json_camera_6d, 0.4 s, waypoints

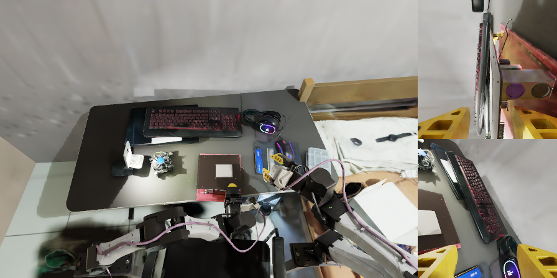R 215 89 824, -68 -48 55, 42 -87 -25, 50. L 97 207 977, 0 -76 65, 5 65 76, 34. Camera 972, -3 -56 -83
{"right": {"position": [0.215, 0.089, 0.824], "rotation": [-0.596, -0.063, -0.800, 0.421, -0.873, -0.246], "gripper": 0.050}, "left": {"position": [0.097, 0.207, 0.977], "rotation": [0.999, -0.029, -0.035, 0.046, 0.649, 0.760], "gripper": 0.034}}

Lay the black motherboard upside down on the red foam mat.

{"right": {"position": [0.215, 0.090, 0.823], "rotation": [-0.602, -0.060, -0.796, 0.415, -0.875, -0.248], "gripper": 0.050}, "left": {"position": [0.097, 0.224, 0.966], "rotation": [0.999, -0.018, -0.034, 0.037, 0.655, 0.755], "gripper": 0.036}}
